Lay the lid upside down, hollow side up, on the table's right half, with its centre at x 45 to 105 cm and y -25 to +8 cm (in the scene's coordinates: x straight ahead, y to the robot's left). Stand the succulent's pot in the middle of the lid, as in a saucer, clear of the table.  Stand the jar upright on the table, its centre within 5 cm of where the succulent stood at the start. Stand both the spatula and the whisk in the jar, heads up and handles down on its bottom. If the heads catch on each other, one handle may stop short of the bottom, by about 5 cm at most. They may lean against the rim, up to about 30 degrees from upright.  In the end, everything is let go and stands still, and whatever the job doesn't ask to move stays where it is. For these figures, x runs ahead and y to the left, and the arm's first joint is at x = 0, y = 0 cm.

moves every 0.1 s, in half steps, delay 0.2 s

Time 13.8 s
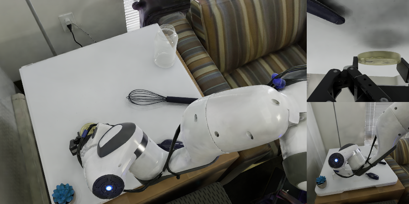C561 R447708340469572562411501454065e569602299

R609482488454492465490
R621486483455492467490
R629488481457492468490
R609490480467492475490
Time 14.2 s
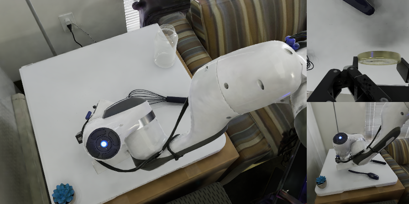C561 R457706342480588543412503452065e573592310

R613490479470492473490
R618490478470494473490
R611490478474494474490
R620488485474496472490
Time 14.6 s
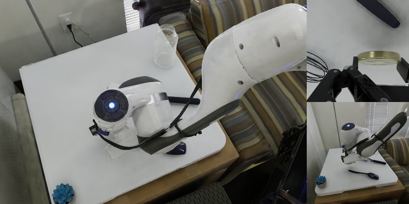C561 R467705342487595527414503449065e578584319

R628488487473494470490
R624488486475494470490
R628488485473494470490
R630490485471494469490
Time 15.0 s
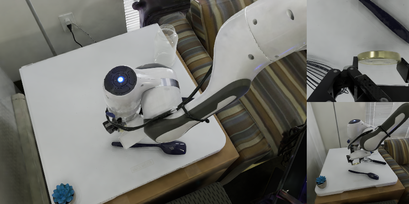C561 R479705342496599512416503446065e583580326

R624490484472494472490
R626490484472494472490
R630488485471494469490
R623488483472494472490
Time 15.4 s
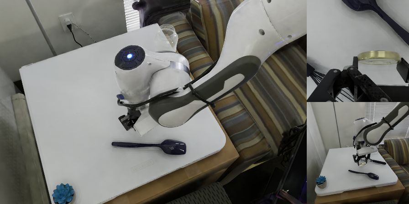C561 R493705343506600497417503444065e590577332

R622488485471494469490
R624488486469494469490
R612488485474494472490
R612492485470494471490
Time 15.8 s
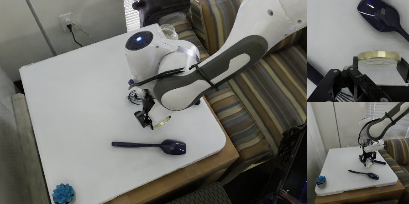C561 R507705343517597481419503442065e595576338

R615494481467494468490
R594496480472494474490
R589498485468494473490
R589500487463494469490
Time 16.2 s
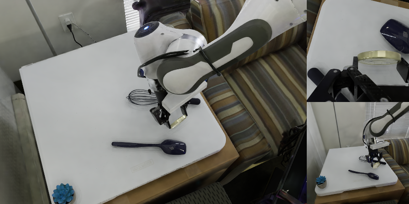C561 R523704343530589466421503439065e599577342

R586500488458494464490
R579504492456496463490
R553508494468496471490
R543512495470496471490
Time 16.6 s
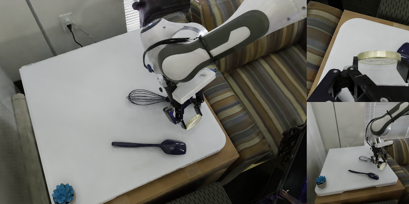C561 R535703342542577451423501436065e600582345

R536512495468496471490
R530514496471494469490
R523520500474494472490
R513522497483496477490
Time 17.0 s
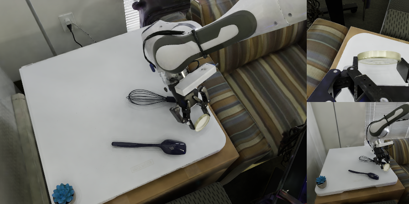C561 R540704342548565441424498435065e599592347

R509520498491496481490
R506518500498496485490
R508514502502496486490
R510506503504496486490
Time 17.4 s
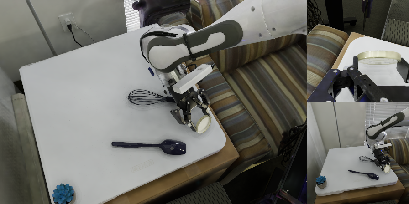C561 R541708341552555435424495435065e595603346

R512504501504496486490
R512504501503496488490
R514504502503496488490
R515506500504496486490
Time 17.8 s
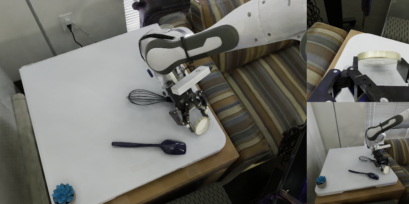C561 R541710341552555435424495435065e594607345

R516504500504496486490
R515504500504496486490
R516504500506496487490
R516504500505496489490
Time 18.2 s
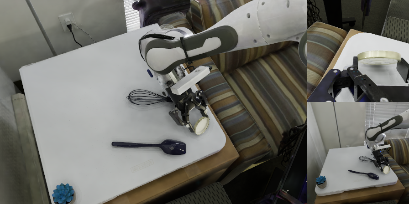C561 R540711342552554434424495435065e594608344

R516504500505494489490
R516504500505494489490
R515504500505496489490
R510504501505496491490
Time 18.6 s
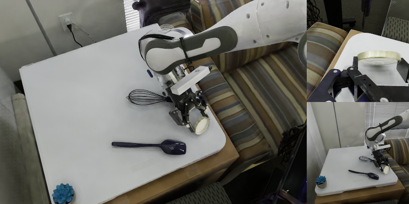C561 R541711342553554435424495435065e593608344

R506504502503498495490
R504504501
R502504501
R502504501
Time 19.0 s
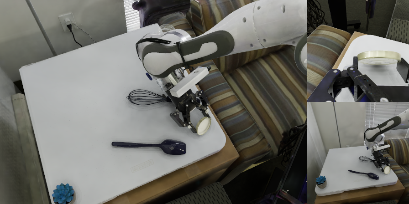C561 R542711341557553437426499433065e592609342

R502504501
R501504502
R501504502
R501504502
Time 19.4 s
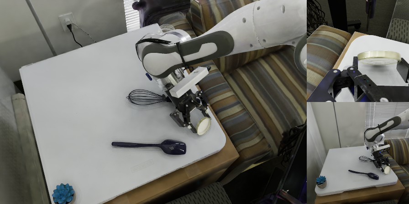C561 R542711341557553437426500433065e592609342

R501504502
R501504502
R501504502
R502504501500502500515
R502504501500502500515
R500504500500502500515
R498502501499500502509
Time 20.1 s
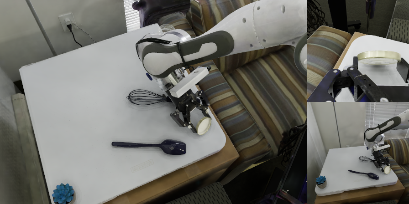C561 R543711341557553437425500433071e592609342

R493494502
R489490501
R491488502
R494488500
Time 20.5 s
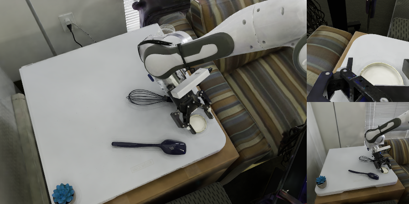C561 R543713342556552436425500434080e592610343

R496490499
R500492500
R502494501
R498482506
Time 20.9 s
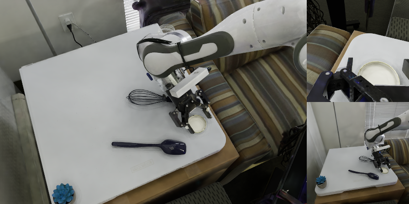C561 R542712342556553436425500434080e592610342

R493468511
R485450517501496502508
R478434519502494507508
R468428512506490516506
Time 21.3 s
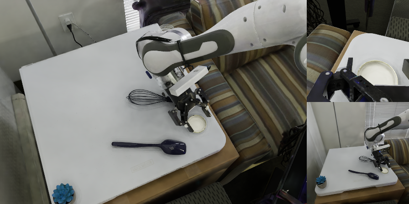C561 R541710343555554437425500434081e592608342

R462426502510484523500
R453438483514480531500
R447450467519476538500
R470466467513480528500
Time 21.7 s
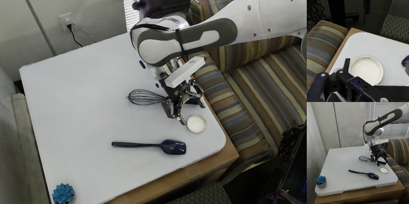C561 R533701345552562441427496432088e592601342

R473474462512482526500
R469482461510484525500
R458488458511484528500
R450488454512484526500
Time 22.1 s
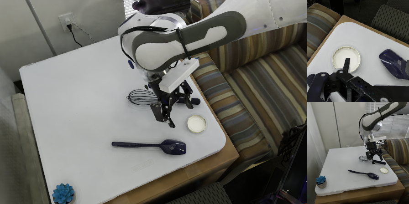C561 R522695340545576452435491424088e592588340

R445486450512484526500
R439488450512484524500
R457492461509486519500
R454494463510486517500
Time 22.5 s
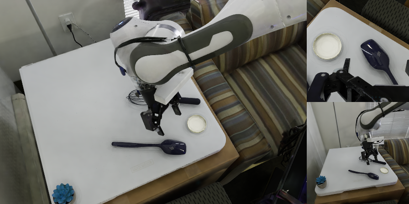C561 R513693333537583459441487420088e592582338

R448496461511488520500
R439496457511488522500
R452496464510488517500
R450496462510488515500
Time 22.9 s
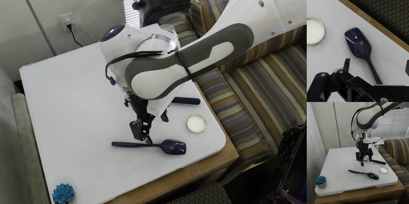C561 R501692326529589466448485416088e589579334

R444498460510490517500
R435498456511490520500
R447500465510492515500
R443500464510492515500
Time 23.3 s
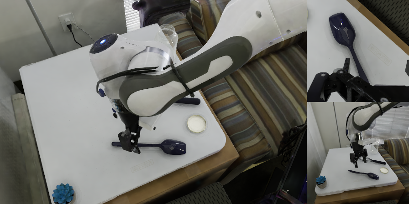C561 R493691320523593471454484413088e587579330

R438500463510492515500
R427500462512492518500
R438502469510496515500
R434506468510496515500
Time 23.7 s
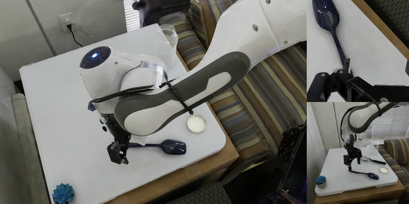C561 R484690313516596476461484410088e584578326

R430510469512496518500
R420514466513494520500
R433516474510496515500
R428520468512496518500
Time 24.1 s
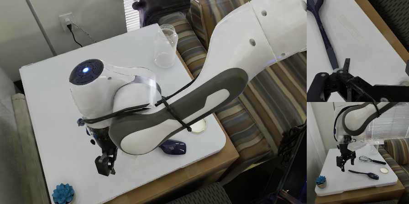C561 R474688306507598481467484407088e581579321

R421522469511496520500
R412524464513496522500
R429524473510498517500
R427526470511496520500
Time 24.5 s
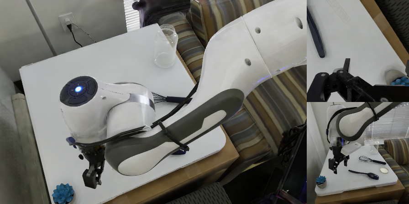C561 R464688299498599486474486405088e578580316

R423526471512494524500
R419526472514494526500
R439526481511496520500
R446526484511496520500
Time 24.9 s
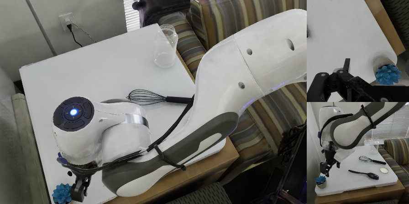C561 R454689293487599491480489403088e575583311

R449526488511496520500
R452524493511496520500
R456524494509498519500
R464524496508500515500
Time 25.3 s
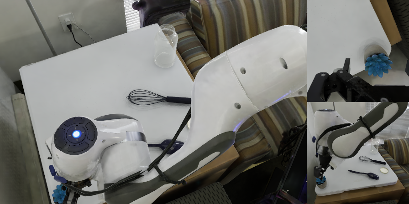C561 R447690288476597495487492401088e573586307

R469524500508500515500
R473524501508498515500
R473522501508498515500
R477524502508498515500
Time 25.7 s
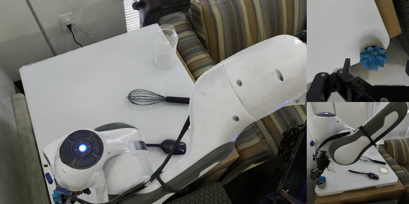C561 R443690286469595498491495401088e572587305

R482524504507500512500
R486524505507500512500
R490524506505500512500
R494522507504500507500
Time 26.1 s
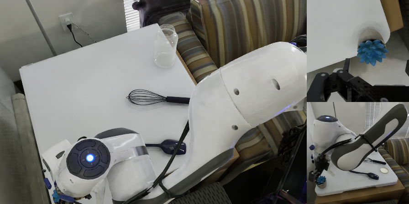C561 R439691285462592500494498400088e571588303

R500522508
R502520509
R502518509
R502518509
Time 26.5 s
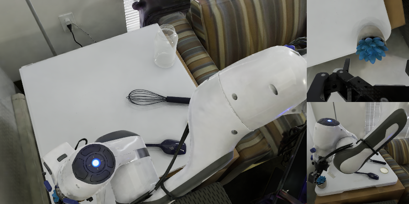C561 R438691284458591501496500400088e571589302

R502518507
R501514502
R500508500
R500500500
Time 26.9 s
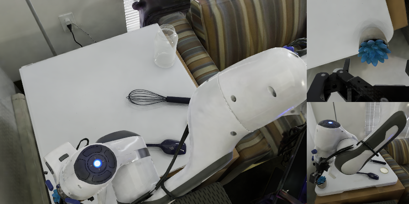C561 R438694285458591502495500400088e571589302

hold
R498496501
R498496501
R498496501
R498496501
R498496501
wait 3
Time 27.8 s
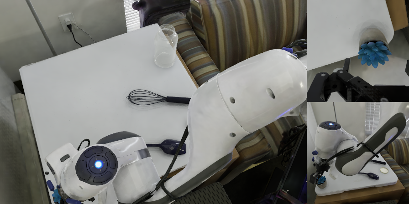C561 R438694285458591502494500400088e570590302

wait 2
R494530500
R487552501
R481570503
R479570503
R477566502
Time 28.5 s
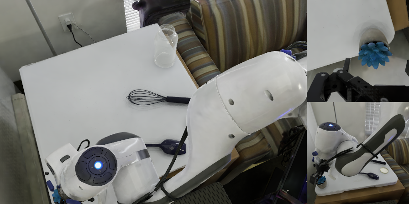C561 R438696285458591503494500400088e570592301

R477556502
R478546504
R480538505
R482534506
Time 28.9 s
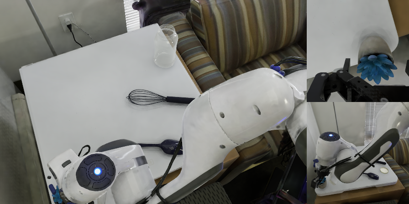C561 R436704285458591503493500400088e569600300

R486530507
R488530505
R489530503
R491528504
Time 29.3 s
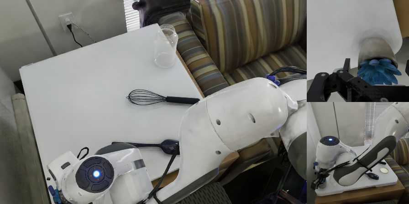C561 R434708285457590503494500400088e568605298

R493524502
R496518501
R498514501
R499512502
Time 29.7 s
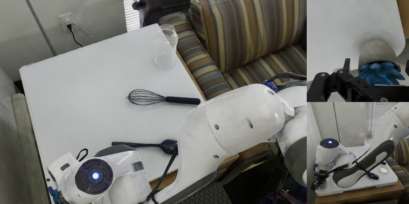C561 R433710285457590504494501400088e568609297

R501510502
R501510502
R500508500
R501504498
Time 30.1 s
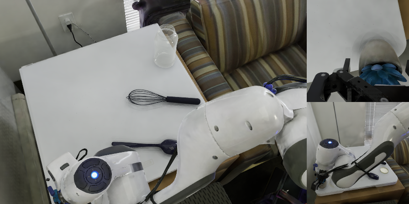C561 R433711286458591503494501400088e568610296

hold
hold
hold
hold
